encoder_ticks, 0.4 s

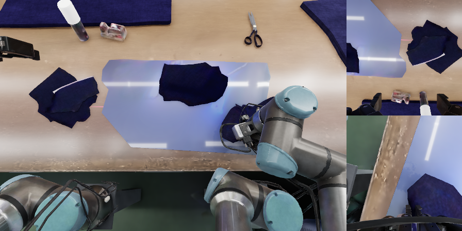R joints 66 -130 145 -106 -90 51, 243 -272 121, 1 0 -100, 96 27 1, 9. L joints 73 -127 112 -104 -82 -16, 371 373 422, 50 -1 -87, -2 100 -2, 87. Camera 77 -2 756, 38 0 -93, -1 -100 0
2802,570,3699,847,1026,2623,9,2877,602,3324,866,1114,1861,87

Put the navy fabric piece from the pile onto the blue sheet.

3090,752,3789,580,1025,2902,0,2877,602,3324,866,1114,1861,87
